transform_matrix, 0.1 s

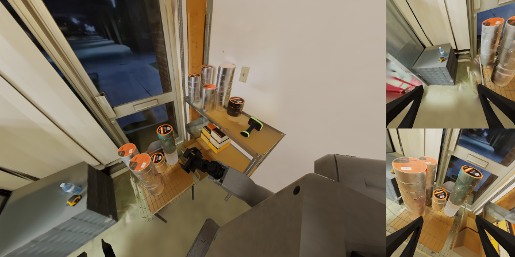R 442 -243 41, 93 2 -37, 12 -96 26, 89. L 444 249 37, 93 0 -38, -11 -95 -28, 90. Base. Head -51 43. Camera 180 -6 601, 46 -56 -69, -77 -63 -1
right matrix: 0.353 0.121 0.928 0.442 0.287 -0.958 0.016 -0.243 0.891 0.260 -0.373 0.041; gripper: 0.089
left matrix: 0.362 -0.115 0.925 0.444 -0.304 -0.953 0.001 0.249 0.881 -0.281 -0.380 0.037; gripper: 0.090
base: 0.000 0.000 0.000
head: -0.882 0.757

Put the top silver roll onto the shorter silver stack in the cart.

left matrix: 0.363 -0.115 0.925 0.444 -0.304 -0.953 0.001 0.249 0.881 -0.281 -0.381 0.037; gripper: 0.089
base: 0.005 0.005 0.020
